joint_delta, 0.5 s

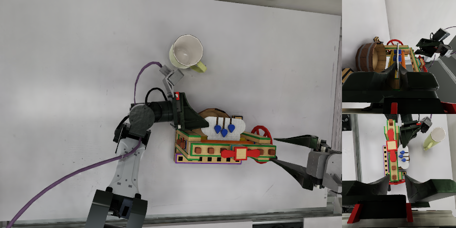R joints 10 99 99 -69 -49 -68, 344 -133 233, 7 78 -62, 100 -7 3, 47. L joints -17 133 68 68 68 -92, 403 18 117, 12 -99 0, -1 0 100, 5. Camera 449 208 702, -5 -17 -98, 4 -99 16

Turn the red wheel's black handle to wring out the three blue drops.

R408464446349556316489 L500500500500500500495
